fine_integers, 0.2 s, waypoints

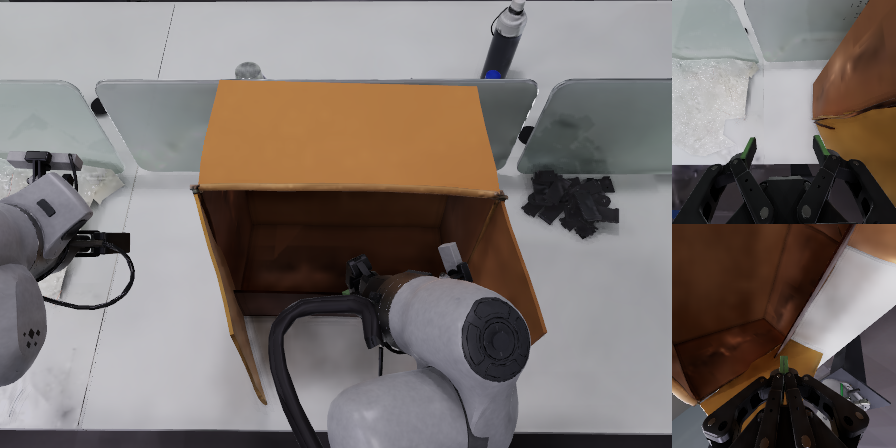R 284 -13 333, 45 34 -83, -75 -37 -55, 0. L 346 367 379, 46 3 -89, 1 -100 -3, 91. Camera 1 1 1067, 48 1 -88, 0 -100 -1
28407,-1282,33293,-22073,13201,-2919,0,34637,36697,37936,-30234,26,-7327,9080

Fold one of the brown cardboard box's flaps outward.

30598,-427,30172,-21885,13922,-3282,0,34637,36696,37937,-30234,26,-7327,9080
